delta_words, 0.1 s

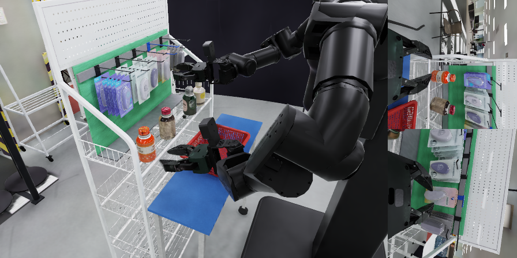R -88 397 1098, -91 10 39, 38 -14 92, 53. L -94 530 659, -86 30 41, 43 0 90, 50. Camera 618, 0 54 84, 100 0 0

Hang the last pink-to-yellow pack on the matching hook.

R right 34 down 2 near 17 tipnear 1 ccw 2 tipright 1 open 1 L right 0 open 1
